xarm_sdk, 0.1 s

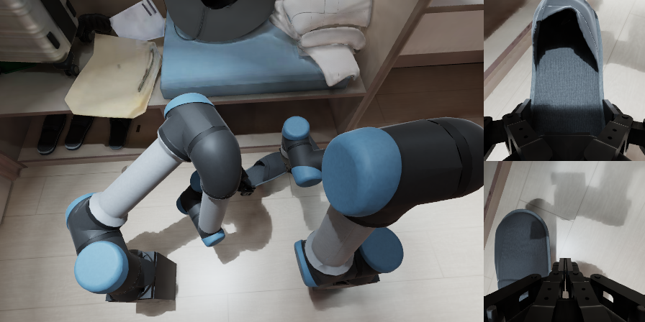R 339 -198 235, 4 -8 -100, -93 -38 -1, 1. L 356 -45 116, 30 -58 -76, -89 -45 -1, 77. Camera -108 -2 1175, 46 -2 -89, -6 -100 -1
right.set_servo_cartesian([339.3, -198.2, 235.0, -179.6, -4.9, -67.8])
right.set_gripper_position(12)
left.set_servo_cartesian([355.7, -44.8, 116.1, -179.4, -40.8, -63.4])
left.set_gripper_position(774)

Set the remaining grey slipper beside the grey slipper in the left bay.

right.set_servo_cartesian([339.1, -198.2, 234.9, -179.7, -4.9, -67.8])
right.set_gripper_position(4)
left.set_servo_cartesian([399.8, 64.6, 113.8, -178.2, -37.2, -56.3])
left.set_gripper_position(375)
